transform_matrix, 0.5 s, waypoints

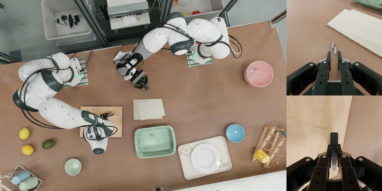R 342 -298 64, -58 4 -82, -82 1 58, 12. L 189 47 24, 72 50 -49, 57 -82 0, 16. Camera 344 -4 1380, -7 1 -100, 18 98 0
right matrix: -0.029 -0.817 -0.576 0.342 -0.999 0.010 0.037 -0.298 -0.024 0.577 -0.817 0.064; gripper: 0.012
left matrix: 0.402 0.572 0.715 0.189 0.285 -0.820 0.496 0.047 0.870 0.004 -0.493 0.024; gripper: 0.016

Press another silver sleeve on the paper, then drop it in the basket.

right matrix: -0.029 -0.817 -0.576 0.342 -0.999 0.010 0.036 -0.298 -0.023 0.577 -0.817 0.064; gripper: 0.000
left matrix: 0.403 0.573 0.714 0.190 0.287 -0.820 0.496 0.049 0.869 0.006 -0.495 0.030
